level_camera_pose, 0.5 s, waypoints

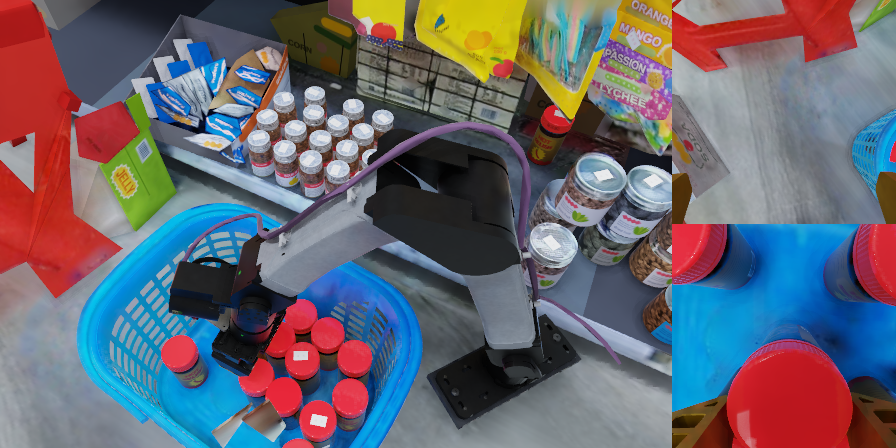R -135 743 300, -21 97 9, 41 0 91, 50. L -472 412 209, -21 87 45, 91 1 42, 93. Camera 735, 0 82 57, 100 0 0
R466686325479597509541500591050 L382603302479587545591501542093

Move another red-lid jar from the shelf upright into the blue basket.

R471691325485598509542498591020
